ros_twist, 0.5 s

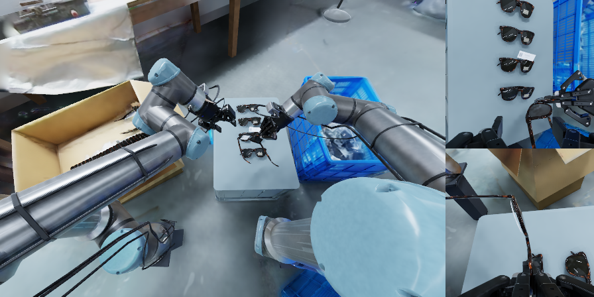R 432 -152 528, -17 51 -84, 98 6 -17, 5. L 428 -7 616, 2 -58 -82, 2 -82 58, 68. Camera 72 6 1129, 45 1 -89, 1 -100 0

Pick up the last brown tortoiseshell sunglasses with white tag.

right_twist: {linear: {x: 0.079, y: -0.007, z: 0.035}, angular: {x: 0.39, y: -1.13, z: 1.24}}
right_gripper: {position: 0.000}
left_twist: {linear: {x: 0.006, y: -0.186, z: -0.047}, angular: {x: -0.27, y: -0.01, z: 0.01}}
left_gripper: {position: 0.068}
